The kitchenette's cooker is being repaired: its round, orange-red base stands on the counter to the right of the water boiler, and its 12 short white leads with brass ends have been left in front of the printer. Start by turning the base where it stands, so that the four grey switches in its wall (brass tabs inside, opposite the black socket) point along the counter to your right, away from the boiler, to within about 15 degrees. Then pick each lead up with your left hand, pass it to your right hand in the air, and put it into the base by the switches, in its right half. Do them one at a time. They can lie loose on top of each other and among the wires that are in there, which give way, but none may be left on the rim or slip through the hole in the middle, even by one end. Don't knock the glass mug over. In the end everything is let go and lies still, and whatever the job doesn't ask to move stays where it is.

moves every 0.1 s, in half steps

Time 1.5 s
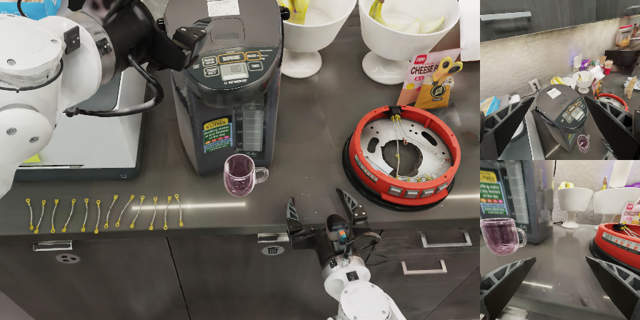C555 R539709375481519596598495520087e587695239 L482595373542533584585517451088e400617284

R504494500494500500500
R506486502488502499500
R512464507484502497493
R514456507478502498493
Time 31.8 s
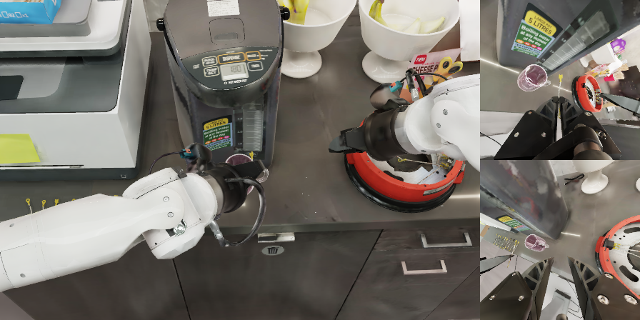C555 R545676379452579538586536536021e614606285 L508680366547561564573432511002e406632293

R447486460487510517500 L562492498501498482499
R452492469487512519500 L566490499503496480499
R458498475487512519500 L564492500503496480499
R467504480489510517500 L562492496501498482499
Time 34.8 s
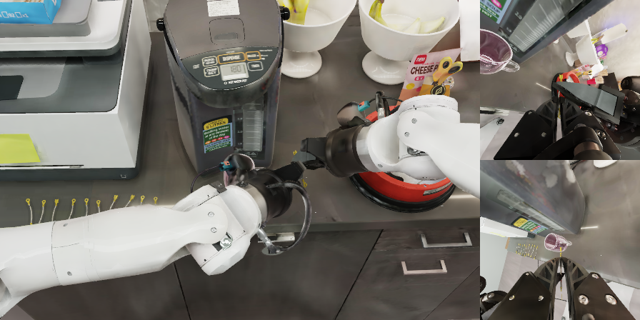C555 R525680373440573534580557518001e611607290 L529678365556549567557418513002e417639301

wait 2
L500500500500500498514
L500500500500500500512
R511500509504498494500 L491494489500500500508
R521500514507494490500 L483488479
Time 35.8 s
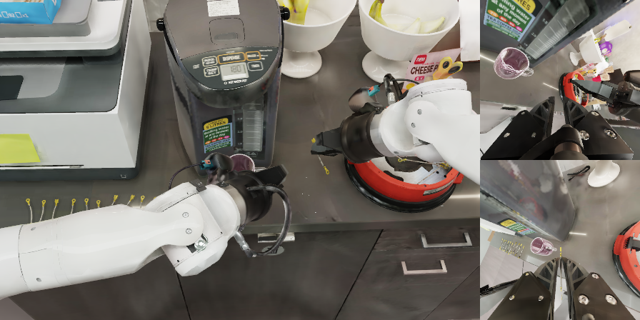C555 R536679381449578537585541532001e610606291 L518676362552555565565425512013e409634296

R540500531509490485500 L435506508499500516500
R540502531509490485500 L437508508499502516500
R546504533511488481500 L431512509497504518500
R540502527511492483500 L435510512497502514500
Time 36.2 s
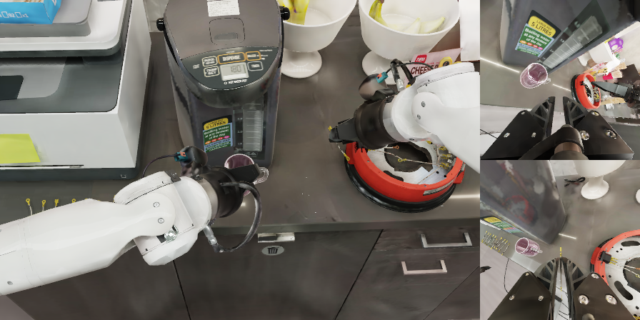C555 R545679387456581540587526542001e608605292 L506677363547562563574433511013e403631290

R540502527511490483500 L433510513499500516500
R546502531511486481500 L427514511496502522500
R542502531509490485500 L437512512497502520500
R544504531511492483500 L437514512499500520500
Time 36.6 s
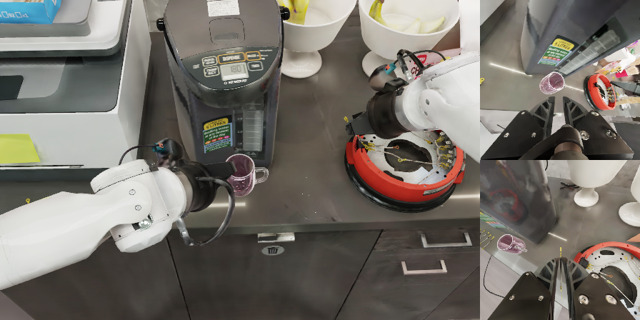C555 R554679393463582543585511551001e607605293 L493680364540569561582444510013e400629286

R552504536514488479500 L431522509498502524500
R540504527509490485500 L443520508497502518500
R544508529509490485500 L448522504497502518500
R554512536514486479500 L442530502496504524500
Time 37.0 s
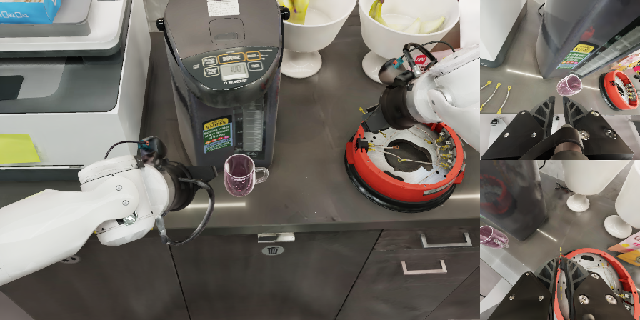C555 R563679400470582548581495559001e605604295 L482684365531575559590457508013e398627283

R546510529509492483500 L452526503497502520500
R546514525509492483500 L454532501497502520500
R554520530514486479500 L448542496496504526500
R543520519509490485500 L460534497497502518500
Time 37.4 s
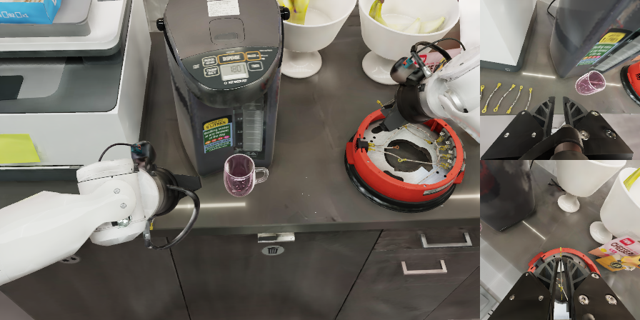C555 R573682406477581553574479564001e604605296 L473690365520580557596471506013e397627283

R537522517509492485500e504516504 L464536495497502516500
R541526521511488481500e506520504 L454548493497504520500
R537526517509490485500 L459546491497502518500
R537530515509490485500 L463548491497502518500
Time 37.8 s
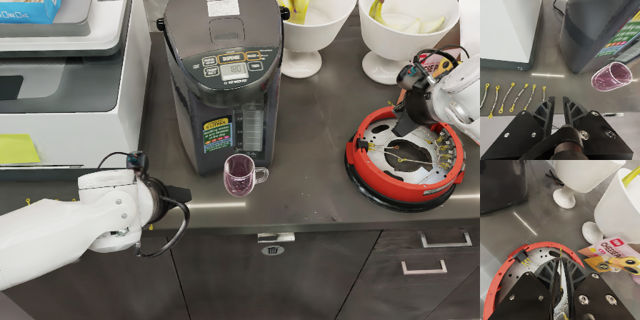C555 R580686410483579558566466567001e605608297 L466698364511582556599483504013e397628282

R543534515511488483500 L465550492497504520500
R543538511509490483500 L467548490495504518500
R535532508507494486500 L480536493495502514500
R528526506505494490500 L488530495497500510500
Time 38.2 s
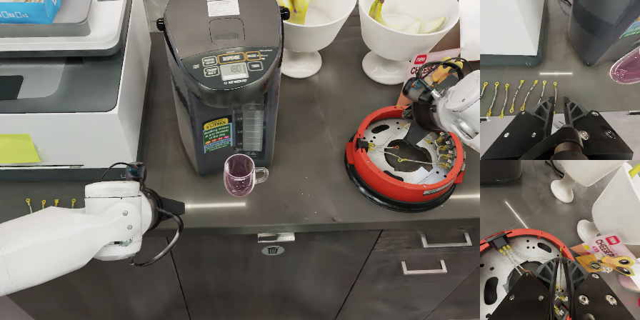C555 R587691413487577563557454568001e605610298 L460705363503584554600494502013e398629283

R524522506505496492500 L496524498498502506500e504516506
R520518505505496492500 L494522498498500504500
R516516503502496494500 L496516498498500504500
R514514501502498496500 L496514498
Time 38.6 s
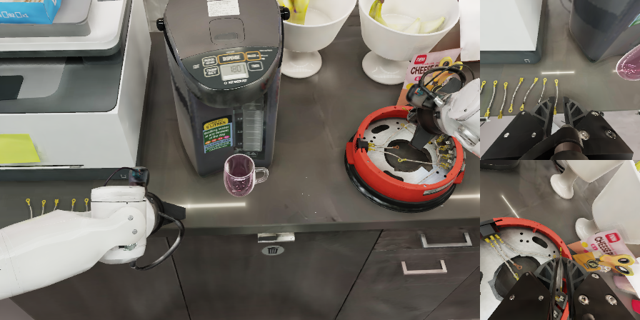C555 R591694415488575565553450568001e605611299 L460708363501584554600497502013e398631284

R514514501502498496500 L496514500500500504500
R512514501502498494500 L494516498
R514514503 L496516498498500504500
R508510501 L496512498
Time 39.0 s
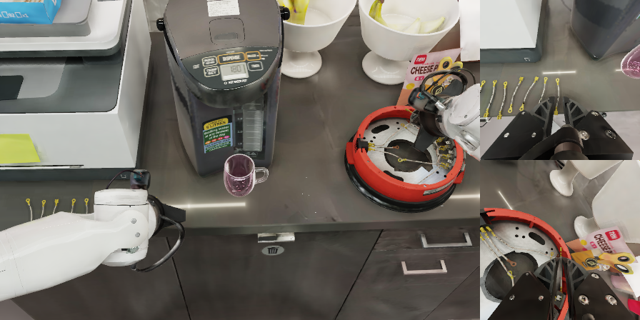C555 R593696415490575566551447568001e605612299 L459710363500584554600499502013e399632285

R504506498 L498506498
R500504498 L498504498
R500504498 L498504498
R500504498 L498504498
L498504498
L498504498
hold
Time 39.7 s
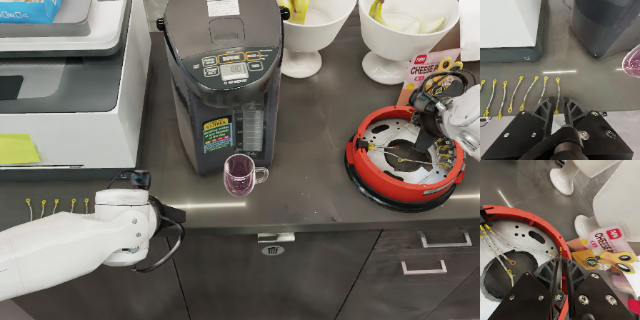C555 R593696415490575566551447568001e605613299 L459710362499585553600500502013e399632285

hold
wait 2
R502516502 L498512502500504500500
R502532504500498498500 L498522504
R504538504 L496524504500504500500
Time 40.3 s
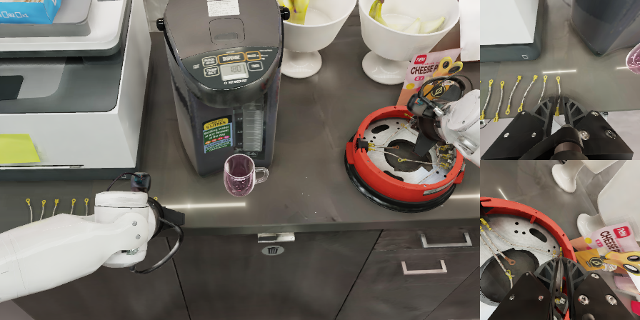C555 R593700415490575565550447569001e604614300 L459713363500585553600500500013e399633285

R504534506 L498520504
R504524506 L498514502
R502516504 L500508500
R500508504 L502506500
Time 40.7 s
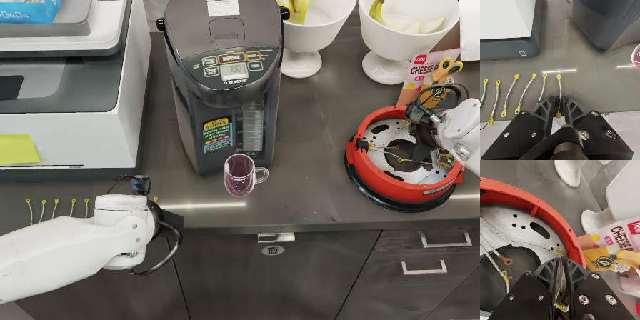C555 R594706416490575565549447569001e603617302 L458716363500585553600500499013e399633285

R500504504 L502506500
R498500504502500502514 L502504500500502500487
R500496504502500502510 L502504500500502500487
R500496502500502500507
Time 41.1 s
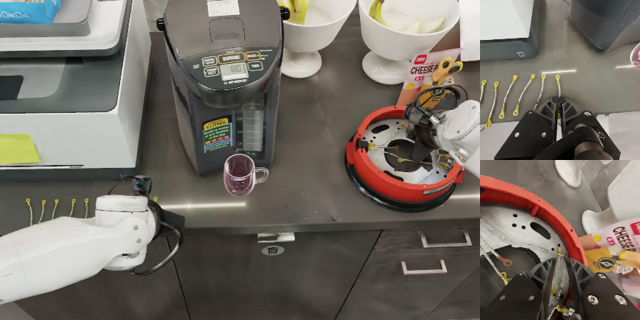C555 R594706416490575565549447569011e603618302 L458716363501584554600500498002e399634285

hold
R498496502
R496496502
R494480496 L500488498
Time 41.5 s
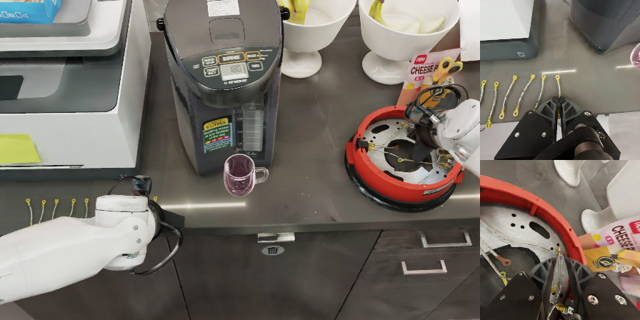C555 R594706416490575565550447569011e603618302 L458716363501584554600500498002e399634285

R491464489 L500474498
R485450481498502504500 L506456500500498494499
R478446472493504510500 L514444505503498488499
R462450465489512519500e524482468 L525436510505496480499
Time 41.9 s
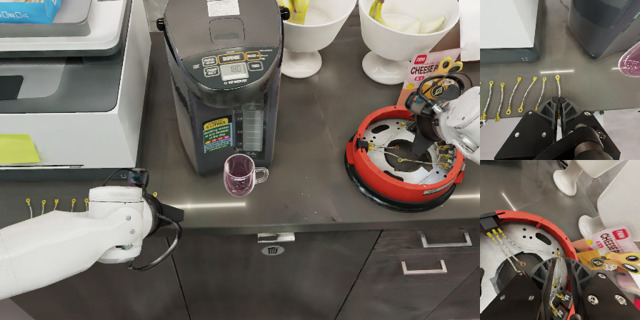C555 R590696412489577563554452569011e606612298 L460709363505585553600495500002e398631283

R453456459484516525500e524490472 L537430511506494472499
R441464458484514527500 L541434511506494474499
R441466460486512523500 L539440511505496480499
R447476460489510517500 L537446509503498484499
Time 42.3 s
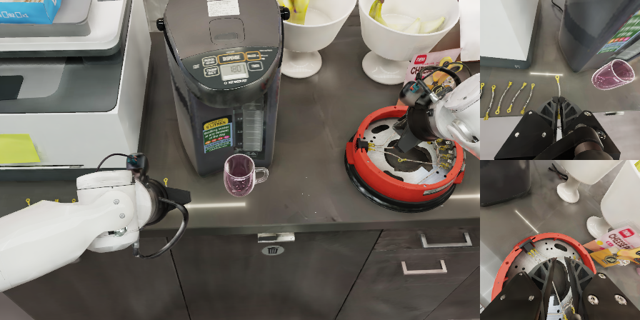C555 R579689403481581556568470566011e610610293 L467698364516582555598479503002e397629282

R447476460486512521506 L545444509504496478499
R445478458484516525506 L553442510506494474499
R466484476491510515500 L536460506505498482499
R464486473489510517500 L540464503503498482499
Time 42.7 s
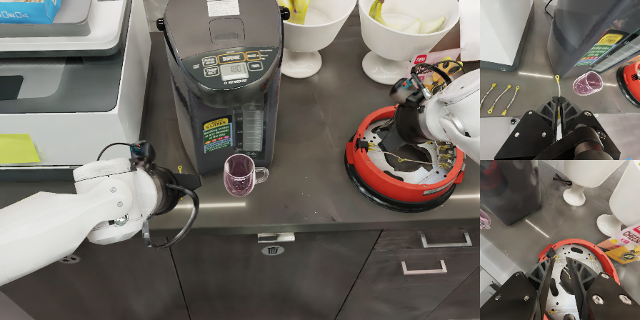C555 R570686397474582551577486562016e612609290 L475689366525578557594465506002e397629282

R454482463484516523500 L552460504504494476499
R466484476491510515500 L542470503505498482499
R466484476491508515500 L546478499503498484499
R458484465484514523500 L560474502502496478499
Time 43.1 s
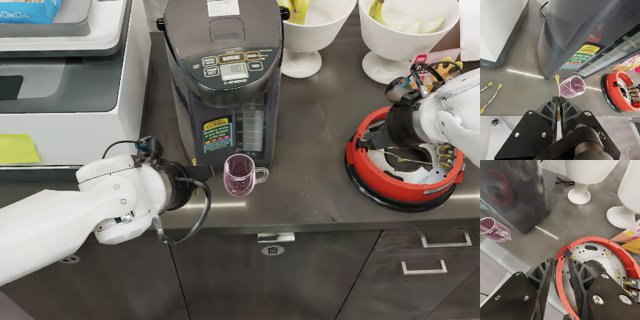C555 R562682391467583546584503555016e613610289 L484684366533573559588453509002e398629284

R464486471489510517500 L556476500503498482499
R466486474489508515506 L554482500503498482499
R458484467485512521506 L568484497504496478499
R464484473489510517500 L560488496503498482499
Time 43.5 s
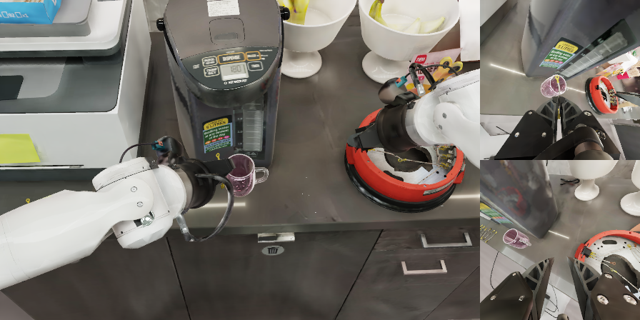C555 R554679385459581541586519547021e614610287 L495681367541567562580441511002e401631288

R466486472489510515500 L563492494501500484499
R456484465487514519500 L570490497501496480499
R464486469489510517500 L560492496503498484499
R460486469489508515505 L556494496503500486499
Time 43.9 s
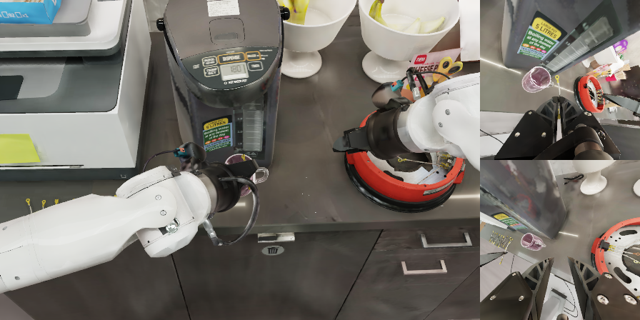C555 R547677380453580538586532538021e615610285 L506680366546562563574433512002e405633292

R450484464489512517500e501488490 L560492498503498482499
R447482462489510517500 L562492496503498482499
R454494467487510517500 L564494496501496482499
R460500475487510517500 L566492499501496482499
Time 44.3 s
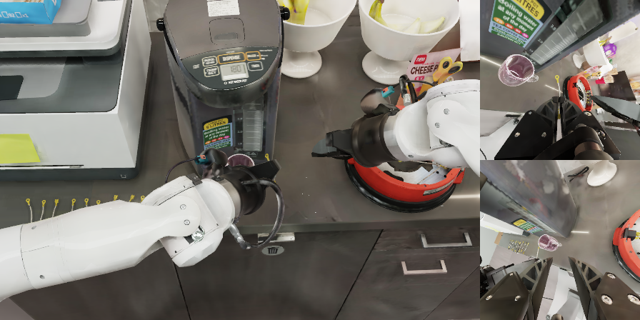C555 R537673374446576536584547527025e616609284 L517679366551555566565425513002e410637296

R465504480487510515500 L562492496503498484499
R483506489493506510500 L536494497503500492499e519522511
R484516497 L520494497500500494499e510518505
R482522503496500502500 L512494501
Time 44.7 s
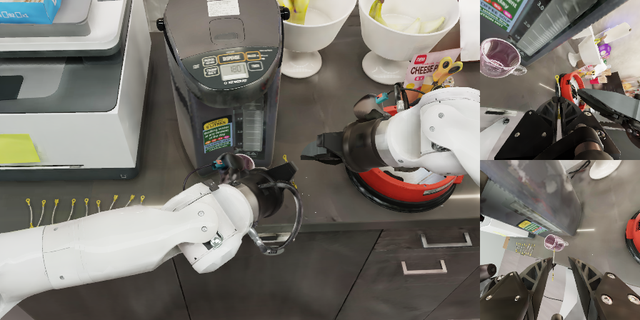C555 R531674372442573535581555521025e615609285 L525679365554551566559420513002e415641299

R480524501496500502500 L514494501
R488518505 L512494501502500496499
R488514503498502502500 L510494501
R488512503 L508496503
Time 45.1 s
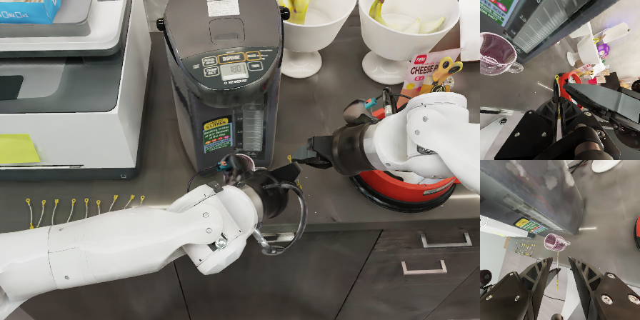C555 R528677372441573535581556519025e613609288 L527679365555550567558419513002e416642300

R490512503 L508494503500498496499
R490512503498500502500 L506494502
R490510503 L508494501
R496506502 L506494500
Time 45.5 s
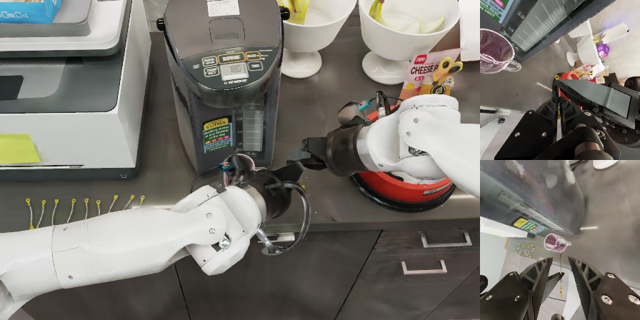C555 R526679373441573534580557519025e612609289 L528679365555550567557419513002e417642300

L502494500
L500494502
L500494502
L500494502
hold
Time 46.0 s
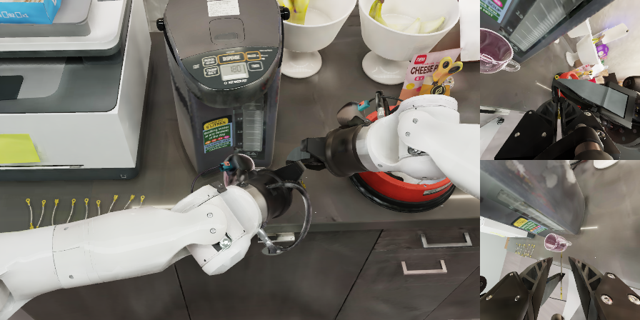C555 R526679373441573534580557519025e612609290 L529678365555549567556419513001e417642300

hold
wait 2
R500502500500500502489
R500502498498500502489
R502502500498500500479
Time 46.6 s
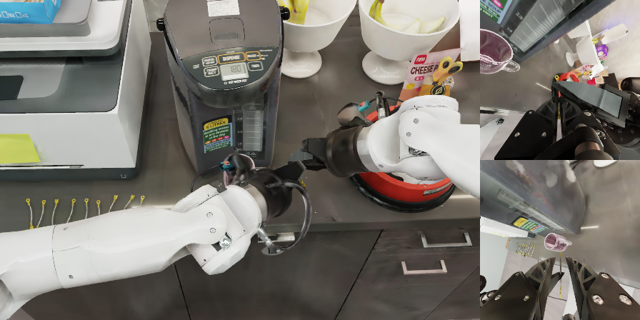C555 R526680373440572534580558518011e612609290 L529678365555549567556418513001e417642300

R502502500500500500484
R500500500500500500495
hold
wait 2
L500500500502500498514
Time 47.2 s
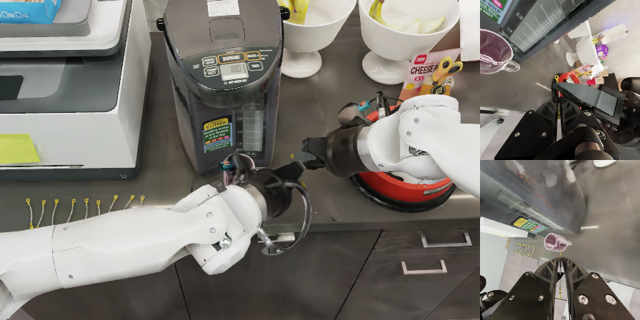C555 R526680373440572534580558518000e612609290 L529678365556549567556418513003e417642300

L500500498502500498512
R510502507504498494500 L491494487500500500509
R521502514507494490500 L481488479
R534498526509490485500 L459486481499504508500
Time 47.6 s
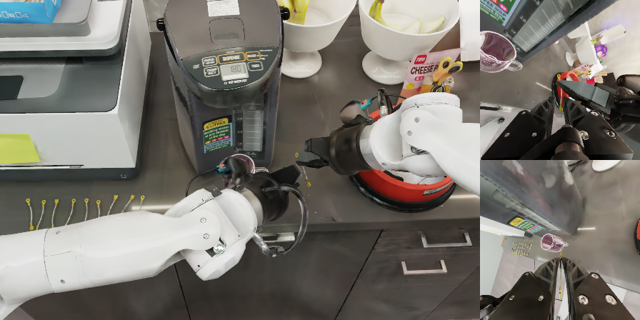C555 R529680375443575534582552523000e612609290 L526677362556550566557419513013e414641298

R546498537513488481500 L443490488501506516500
R547496539515488481500 L428496501501504518500
R548498537513488481500 L425504507501504518500
R538498531511490485500 L431508509501504516500
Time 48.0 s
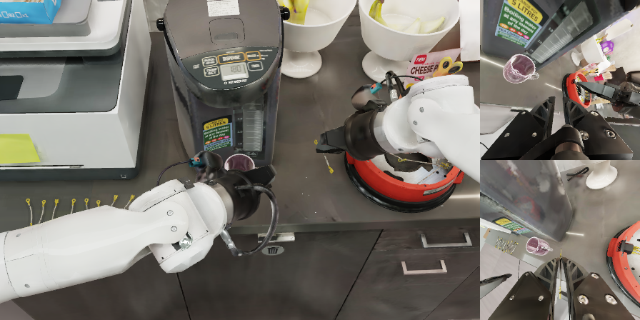C555 R538680382451579537586538535000e610608291 L514676362552556564567427510013e406636293

R540498531511490485500 L431508511501504516500
R544502531511488481500 L427512511499504518500
R540500531511490483500 L431510513499504516500
R538500529511490485500 L431510515501504516500
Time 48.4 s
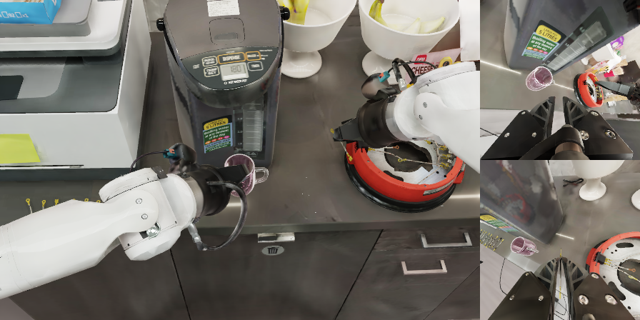C555 R547680388458581540587523544000e609607292 L501678363548563561576435506013e400633287

R542502531511488483500 L425514515501506520500
R540502529509490483500 L431514513501504520500
R542502531511488483500 L431516511501504520500
R546502535513486481500 L429522507498506522500
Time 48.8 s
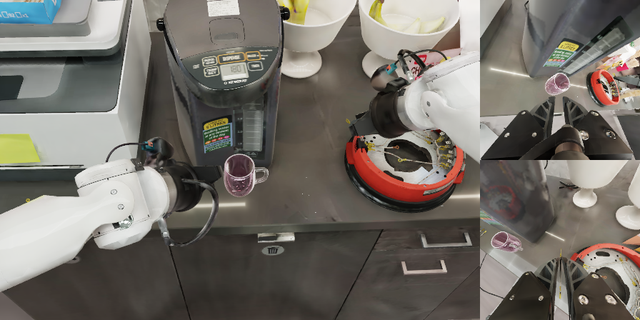C555 R556680395465582544584507554000e608607293 L488682365542569559585447502013e397631282

R542502531511490485500 L433522507499504520500
R546504531511490483500 L437524506501506520500
R556508536514488479500 L434532503500508524500
R544508529509490485500 L448526502499504518500
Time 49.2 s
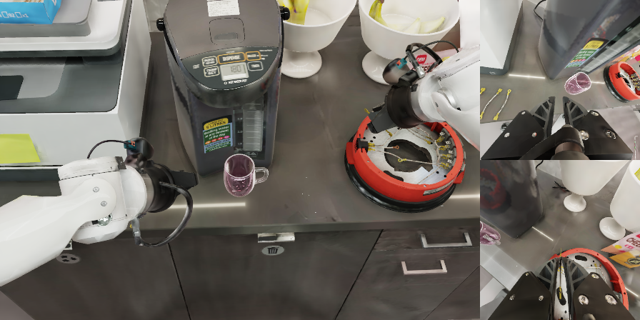C555 R565680401471582549580493560000e606606295 L477686365535575557591459497013e395630278

R540512525509490485500 L450530501499504518500
R548516529514488479500 L442538498500508524500
R541516523509490483500 L450534499499506520500
R537520519509490485500 L454536497499504516500
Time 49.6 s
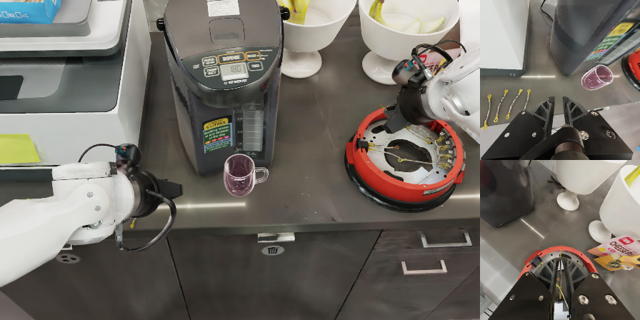C555 R574683407478581554573477565000e605607296 L466693365525579555596474493013e393631276

R541524521511488481500 L446542496499506518500
R539526515509490483500 L450544493497504516500
R539528517511490483500 L452544493499504518500
R541532519511488483500 L454544493499508520500
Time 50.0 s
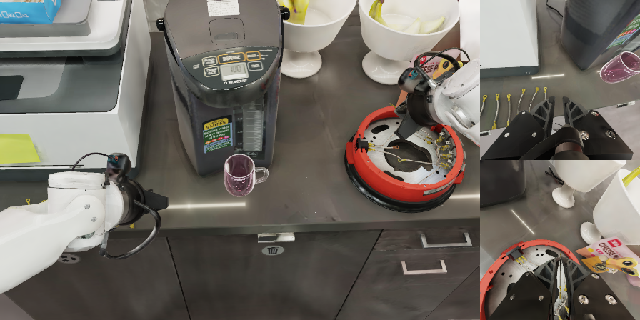C555 R582687411484579560563462568000e605608297 L456700364517582554599487488013e392631274

R541536513509490485500 L457544491497506518500
R524520506505494490500e506518500 L474526496497502510500
R518518505503496492500e506516500 L488522495498502506500
R515516509504496494500 L492522499500502506500
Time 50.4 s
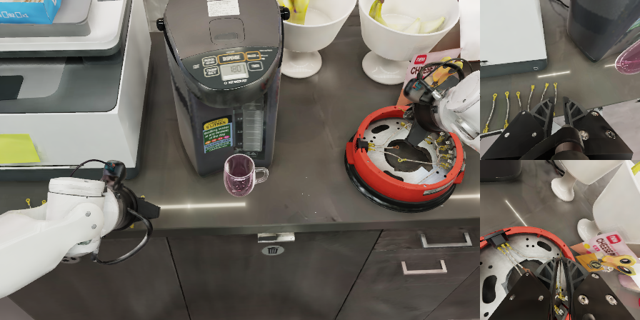C555 R588692413487577562557454569000e606611298 L451705364512584553599495486013e392632274

R520518507505494492500 L494524498500502506500
R518514505504496494500 L496520498
R516512503504498494500 L496516498500502504500
R512512503502496496500 L496516498
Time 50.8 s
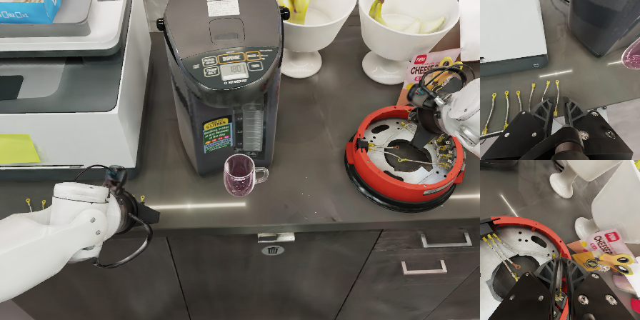C555 R591694415488575565553449568000e606613298 L451708364510584553599498485013e392633274

R510514503502496496500 L498516498498502504500
R512512503502498496500 L496516498
R510512503502498496500 L496514498500502504500
R508506503 L496510498
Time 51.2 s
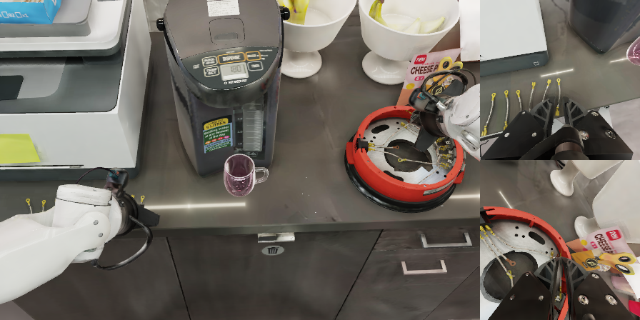C555 R593696416489575566550447568000e606614299 L450710363508584553599500484013e393633275

R502504500 L500506498
L502504498
L502504498
hold
hold
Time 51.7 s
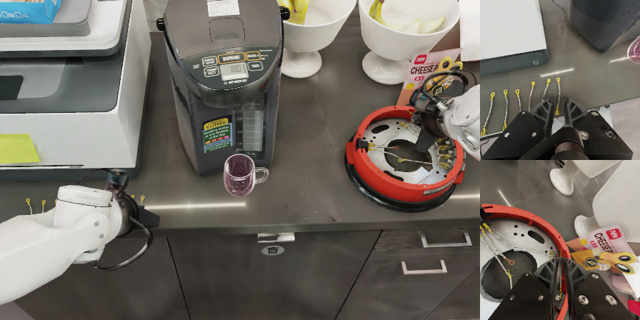C555 R593696416490575566550447568000e605614299 L450711363508584553599500484013e393633275

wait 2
R500516502 L500510502500502500500
R502532504 L500522504500504500500
R504538504 L498524504498504500500
R504534506 L498522502
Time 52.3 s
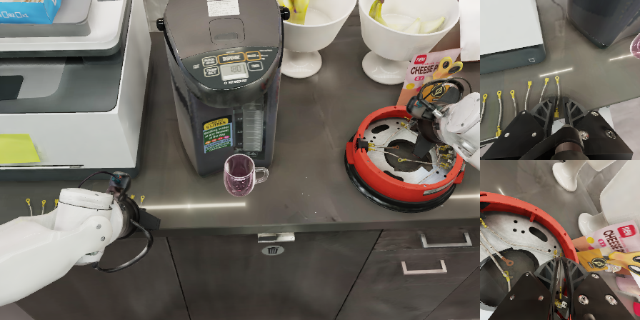C555 R593702416489575565550447569000e604617301 L450714364510585552598500481013e393634276

R504524506 L498514502
R504516504 L498510500
R502508504 L498506502
R500504502500498500500 L498506502
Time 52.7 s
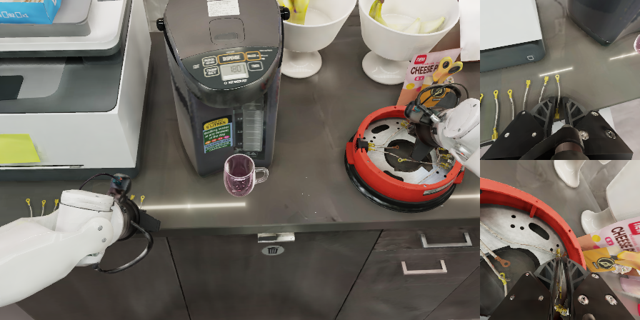C555 R594706417489575565549447569000e604619302 L450716364510585552598500481013e393635276

R500500502500498500514 L500504500500500500487
R502500502500500500510 L500504498500500500487
R502500500500500500507 L498504498
L498504498
